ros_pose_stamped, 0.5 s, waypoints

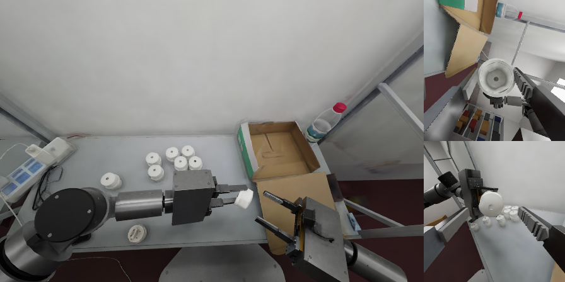R 323 -60 203, 53 85 -1, 79 -51 -33, 67. L 354 -2 201, 11 -97 -21, 28 -17 94, 47. Camera 260 78 584, 54 -5 -84, -4 -100 4
right_pose: {position: {x: 0.3228, y: -0.0605, z: 0.2033}, orientation: {x: -0.673, y: -0.233, z: -0.549, w: 0.438}}
right_gripper: {position: 0.0670}
left_pose: {position: {x: 0.3540, y: -0.0017, z: 0.2010}, orientation: {x: 0.763, y: 0.146, z: -0.048, w: 0.628}}
left_gripper: {position: 0.0470}

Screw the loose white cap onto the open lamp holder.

right_pose: {position: {x: 0.3423, y: -0.0218, z: 0.2014}, orientation: {x: -0.672, y: -0.232, z: -0.549, w: 0.440}}
right_gripper: {position: 0.0632}
left_gripper: {position: 0.0352}
